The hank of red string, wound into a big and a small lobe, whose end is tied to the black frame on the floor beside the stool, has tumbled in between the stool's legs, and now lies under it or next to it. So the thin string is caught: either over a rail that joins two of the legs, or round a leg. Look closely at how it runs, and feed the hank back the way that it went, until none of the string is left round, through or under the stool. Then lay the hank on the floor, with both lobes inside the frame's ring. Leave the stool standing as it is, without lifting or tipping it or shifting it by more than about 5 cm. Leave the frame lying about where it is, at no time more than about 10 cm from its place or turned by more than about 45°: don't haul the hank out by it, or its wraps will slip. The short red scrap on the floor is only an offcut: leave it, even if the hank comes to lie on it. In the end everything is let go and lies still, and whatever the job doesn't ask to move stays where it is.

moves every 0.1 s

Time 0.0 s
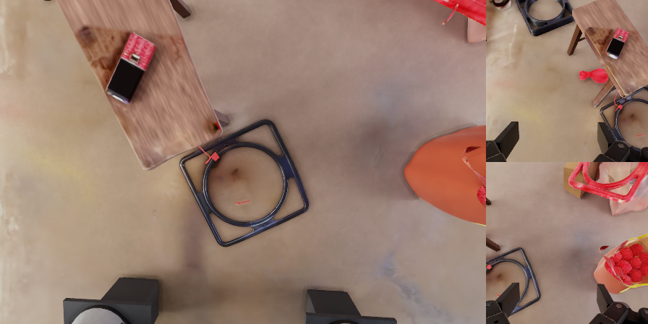C597 R575557197503588547600497498089e554512048 L392562205504589545600496498088e405511056

R488506502498495494500 L502511507498497498476
R476512504496489488500 L504522513495493495476
R466518506494485483500 L506532520493490493479
R462520508493482481500 L508537525492489492489
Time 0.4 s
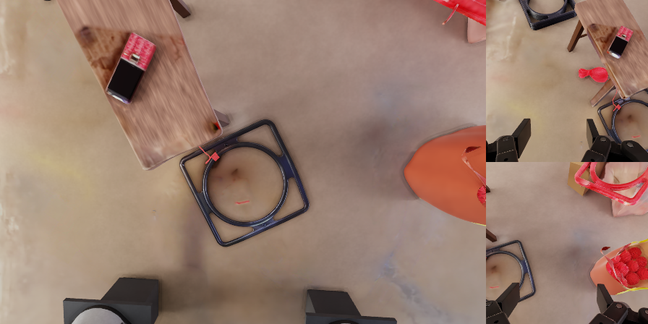C597 R569560198508589544599487508089e555511049 L393567207505591542600492503065e405507060

R463521510493482480500 L509538527492488492500
R464521512494481479500 L510538528492488492500
R464521513494481479500 L511537528492488492500
R463521513493481479500 L511535529492488492500
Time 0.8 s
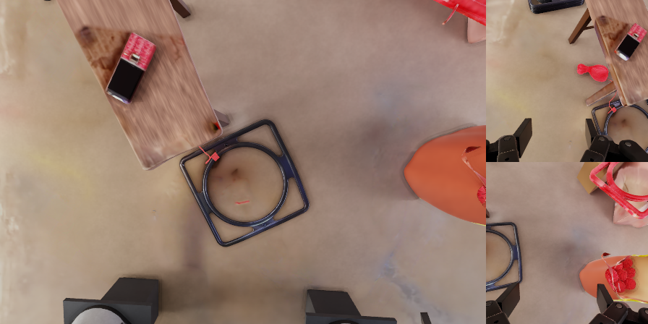C597 R557566199519589541591469526089e556507052 L395580213508593536598486515064e404497072

R462520513493481480500 L511534530491488491500
R462520513493481480500 L511533531491488491500
R461518514493480480500 L511534532491488491500
R460517515492480480500 L511534532492488492500
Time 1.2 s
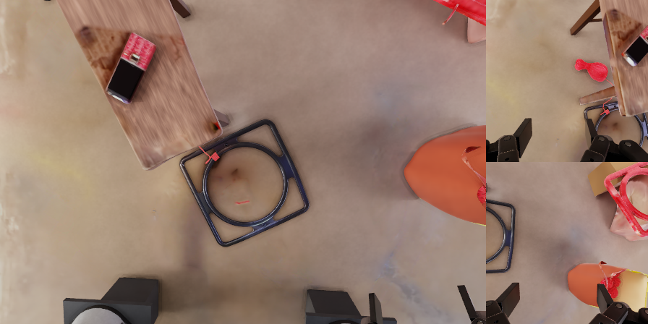C597 R546573201530587540577453544089e555502059 L397590219512595529594479527064e403489088

R459517515492480480500 L510535533492488492500
R459518516493480481500 L510535532492488492500
R458519516493480481500 L509535533492487491500
R458520515493480481500 L509535533492487491500
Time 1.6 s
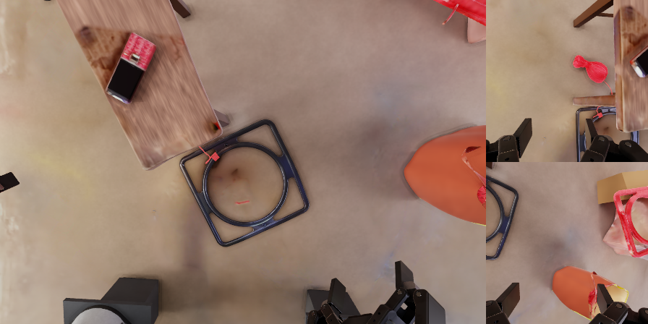C597 R535579203540582541555443560089e552496067 L400601225517596523588475540064e402485105

R458521515493480481500 L508536533492487492500
R459522516494480482500 L508536533492488492500
R460523516494480483500 L508537533492488492500
R461524517495481483500 L508537534492488492500
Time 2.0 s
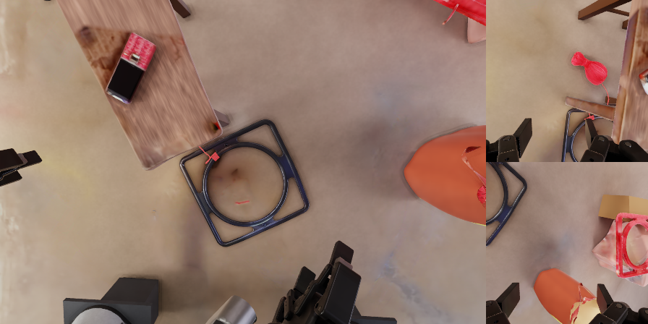C597 R524586205546576546529438573089e548491077 L402612232523596517581472552064e401484122

R462525517495481484500 L508537534492488492500
R462526518496481484500 L507537534492488492500
R462527518496480485500 L508537534492488492500
R461528517496480485500 L508537533492488492500
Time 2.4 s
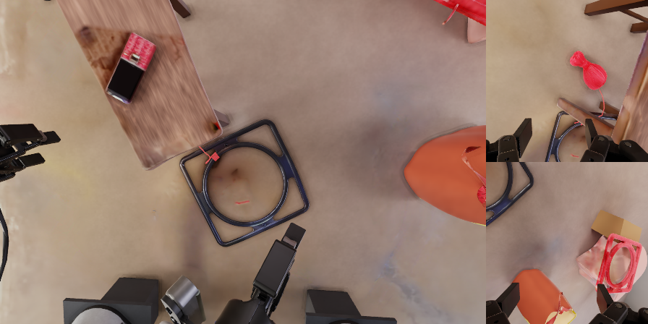C597 R514594207549568554500438578089e543488088 L404623239529595513572470563064e402487139

R461529516496480486500 L509537533492488492500
R461530516496480487500 L510537532492488492500
R463531515496480487500 L511536531491488491500
R464531514497480487500 L512536531491489490500
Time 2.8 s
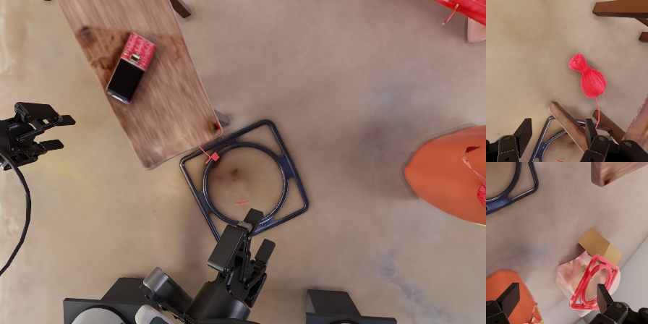C597 R504602210546562564471442576089e540486103 L405634246533594509562471573064e403493154

R465532514497481487500 L513536531491489490500
R464533513497481488500 L512536531491488490500
R464534513496480489500 L512536531491488490500
R464536513495480490500 L512536531491488490500
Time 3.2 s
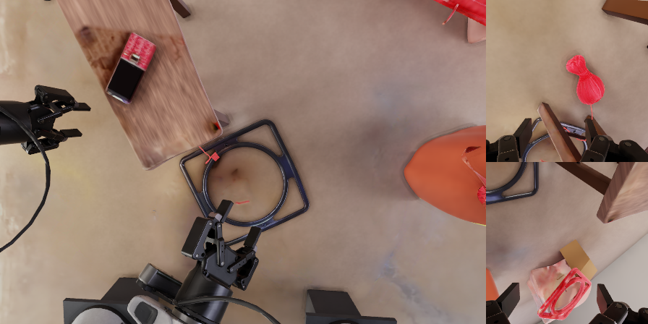C597 R496610213539556573445450567089e542487123 L408645252539592505551473582064e403501167

R465538512496480490500 L512536531492488489500
R464538511496480489500 L512536531492488489500
R464538510496479488500 L513536530492488489500
R465538510496478487500 L513536530492488489500
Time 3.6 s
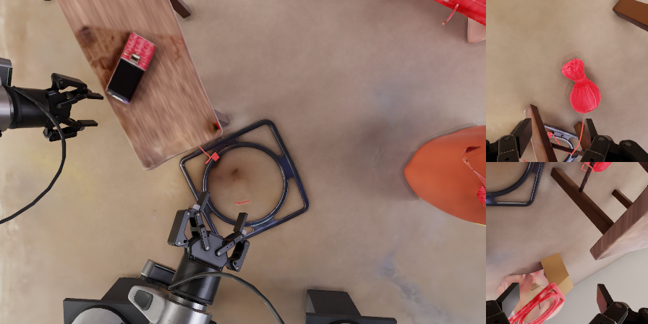C597 R487620215528554579426459554089e543492142 L410657258546589503539476589064e401511178

R466537510497478486500 L514536530492488489500
R467536511498478486500 L514536529492488489500
R467536511498478486500 L515536528492488489500
R467536511498477486500 L516536527492487489500
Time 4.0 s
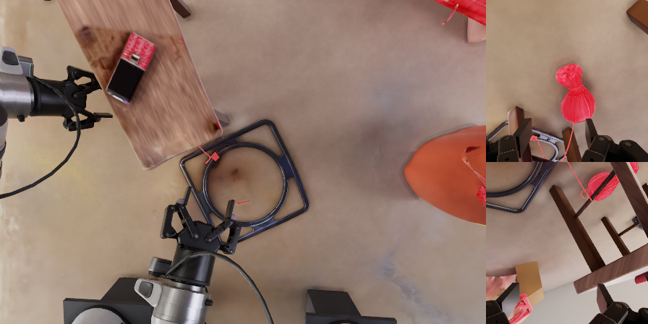C597 R478630217515553583411471535089e540500154 L413668263553585502527481594064e399523186

R469533511499478486500 L517534524493488489500
R471530510499481487500 L517530520493489490500
R475525509499484489500 L515525517494491491500
R481517508500490493500 L511515514496494493500
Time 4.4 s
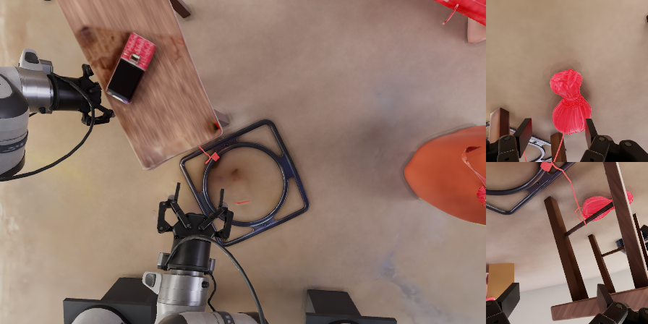C597 R471639218505553584403482517089e538506161 L417678266558582501517486598064e398532191

R483513508500491495500 L511510512497494494500
R484511507500492495500 L510507511498495494500
R485511507500492495500 L511506509498495494500
R486511506500492496500 L510506508498495494500
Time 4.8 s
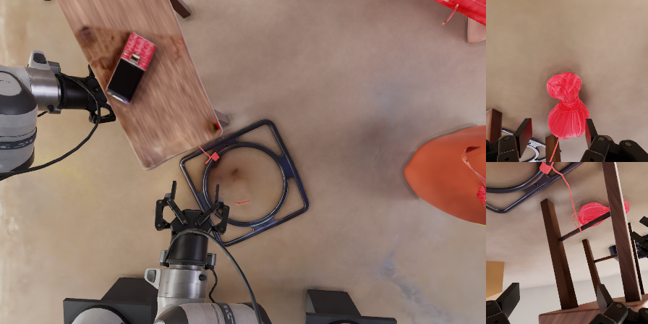C597 R468642219502553585401487510089e537509164 L418681267560580502513488598064e397536193

R487511505499493496500 L509506508498496494500
R487511505499493497500 L509505508498496495500
R487510505499493497500 L509505508498496495500
R488509505499494497500 L508504508498496495500
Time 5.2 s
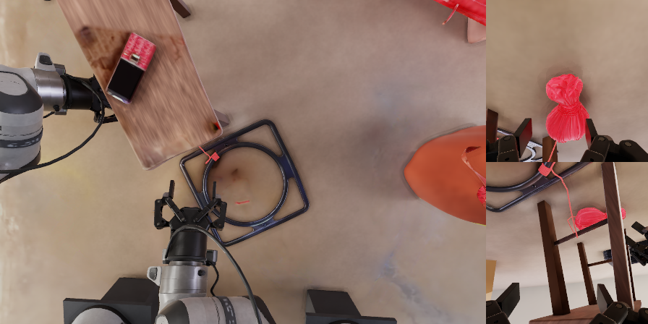C597 R467644220499553585401490505089e536510165 L420684267561579502510490599064e397539193

R490507505499496498500 L507501508499497495500
R491505504499497499500 L506499507499498496500
R492503504 L505497507500498496500
R493503503 L504496507500498496500
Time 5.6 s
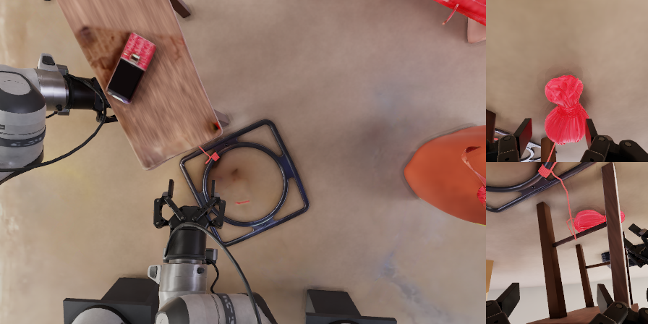C597 R466645220498554584400491503089e536511166 L420685268562579502509490599064e397540194

R493502503 L504496507500498496500
R493502503 L504496506500498497500
R494502503 L503497505
R496502502 L503498503
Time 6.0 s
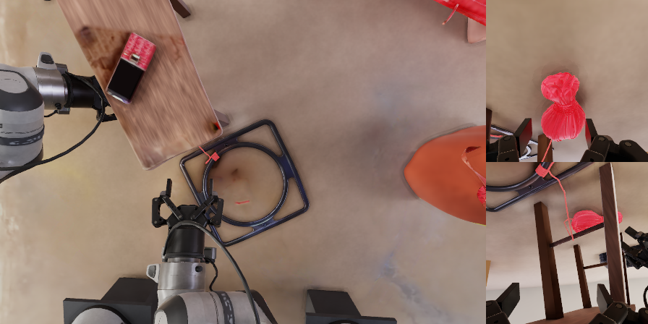C597 R465645221497554584400492502089e535511166 L421684269563577503508490599064e396541194

R498501501 L502499502
hold
hold
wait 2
L509512500
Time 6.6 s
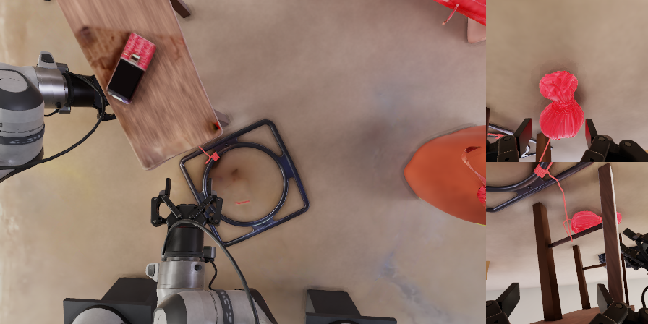C597 R464645221497554584400492501089e535512166 L422684269564577503507490599064e396541194

L516523501500501501500
L521530502500501502500
L517529503500501503500
L514527505501500504500
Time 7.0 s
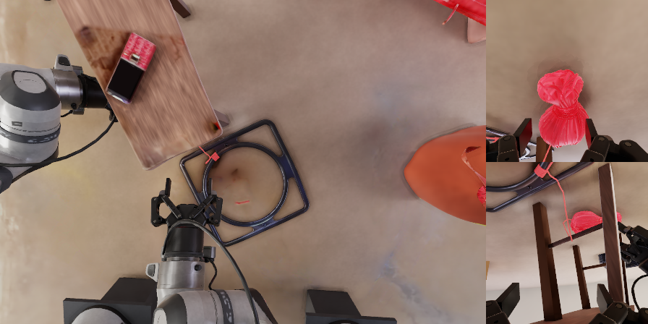C597 R464645221497554584400492501089e535512166 L428690268565576501508491599064e397546196

L511523506501500504500
L509520506502500504500
L507518506502500504500
L506516505502499504500
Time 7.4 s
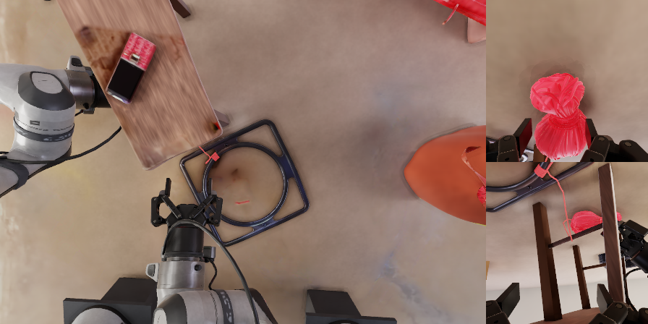C597 R464645221497554584400492501089e535512166 L431695269565576501509491599064e399550197

L505515505501499504500
L504514504501500504500
L504513504501500504500
L504513504502500504500
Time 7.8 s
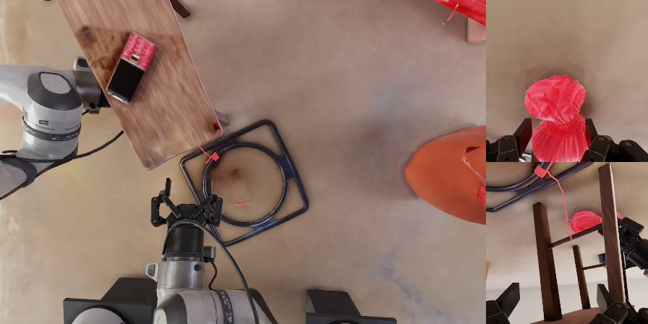C597 R464645221497554584400492501089e535512166 L433698269565576501509491599064e399553197

L502511504502500504500
L500509504502500504500
L499507503502500504500
L498505503501500504500
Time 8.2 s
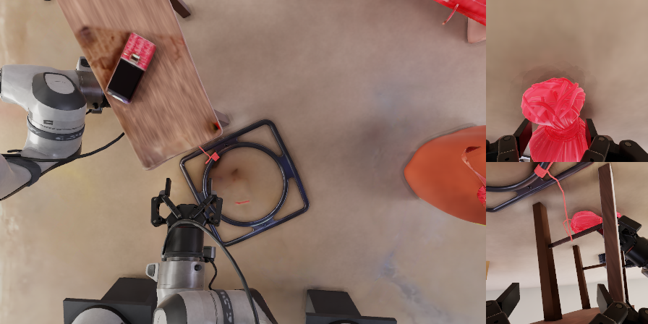C597 R464645221497554584400492501089e535512166 L434699269565576501509491599064e400554197

L498505503501500504500
L498505503501500504500
L499504502501500504500
L499503500
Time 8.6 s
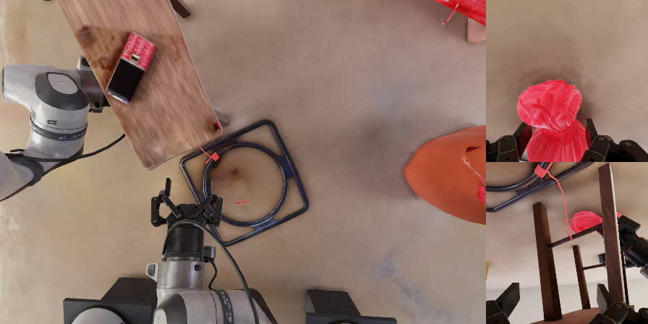C597 R464645221497554584400492501089e535512166 L434700270563577502509490599064e401554197

L499502499
L498501499
L497500498
L497500499
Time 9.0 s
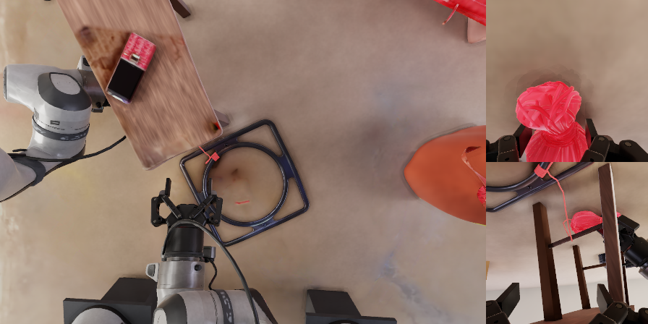C597 R464645221497554584400492501089e535512166 L434700271562578502509490599064e401554197

L498499499
L500499499
L501499498
L501499498
L501499499
L501499499
L501499499
L501499499
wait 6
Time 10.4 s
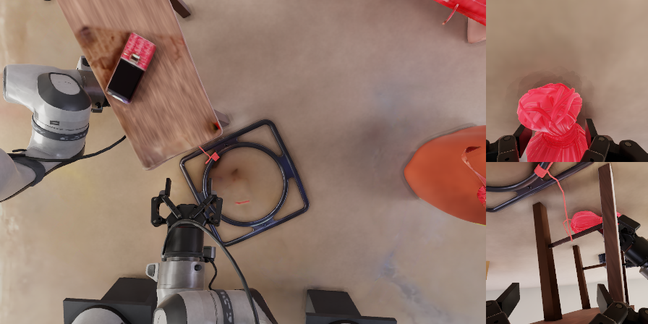C597 R464645221497554584400492501089e535512166 L433700270562579502509490599064e401554197

L500499499500500499460
L500499499500500499460
L500498499500500499460
L500498500500500499460
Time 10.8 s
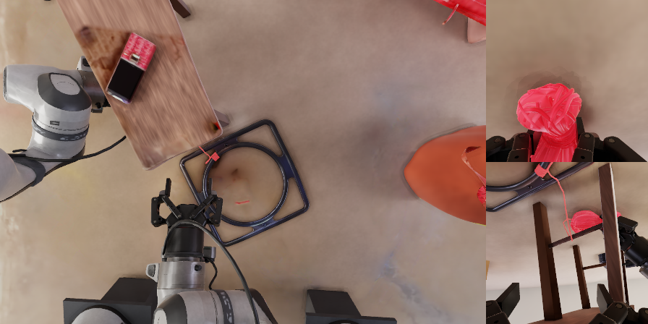C597 R464645221497554584400492501089e535511166 L433700270562578502509490599040e401554197

L500498500500500499460
L500498500500500499463
L500498500500500499463
L500499500500500500463
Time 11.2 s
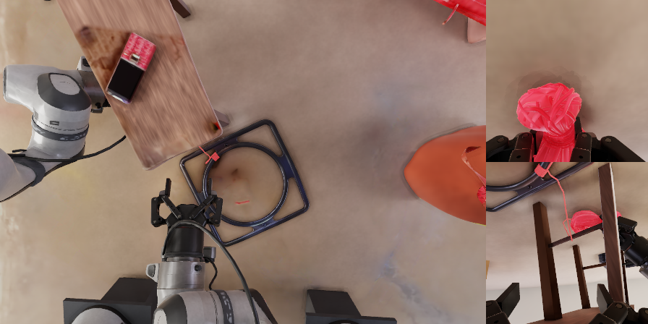C597 R464645221497554584400492501089e535511166 L434700270562578502509490599037e401554197

hold
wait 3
L502488501506503496490
L505477502511506491490
L507467501516509487490
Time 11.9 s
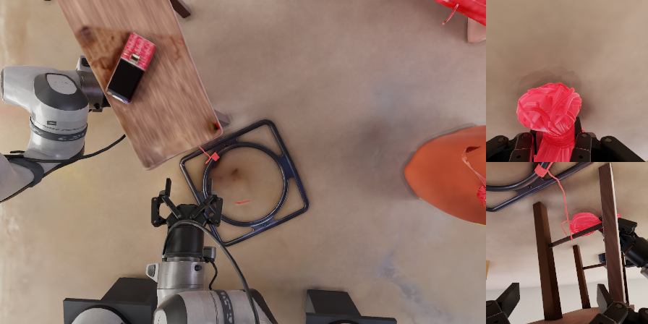C597 R464645221497554584400492501089e535511166 L435698271566575504511485598037e399553197

L507461500518510485490
L507459499519511485490
L508459498520511485490
L509459497520511486490
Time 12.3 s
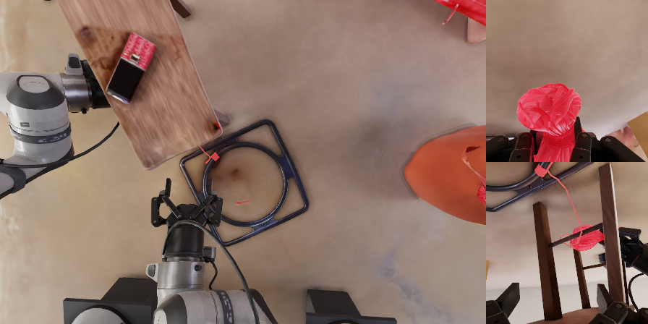C597 R464645221497554584400492501089e535511166 L436686272577563510517465592037e390549195

L510461497520511486490
L511462496520511486490
L511463496520511486490
L511465495520511486490
